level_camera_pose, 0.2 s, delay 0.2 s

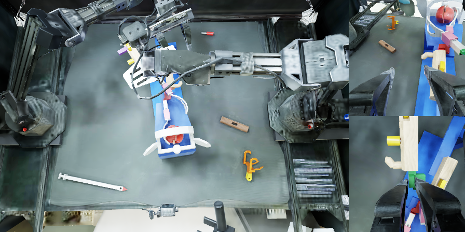R -74 610 291, -25 90 35, 83 1 55, 8. L 26 627 363, 40 36 -84, -91 9 -40, 44. Camera 812, 1 97 25, 100 -1 0
R481652323475590535583501555008 L507657341540536416409509460044

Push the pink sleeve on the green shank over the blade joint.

R483653321478591536585500552000 L507657341541536416409509460044
